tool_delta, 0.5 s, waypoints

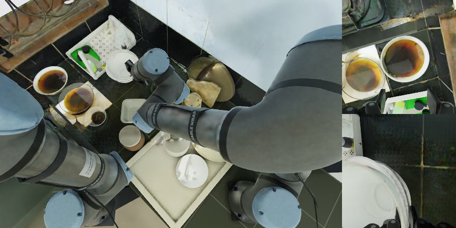R -173 662 451, -43 82 38, 61 57 -55, 16. L -586 471 434, 4 100 8, -52 -5 85, 59. Camera 761, 0 93 37, 100 0 0

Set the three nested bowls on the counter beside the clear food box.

R497551479499502502484 L500499499500500500499
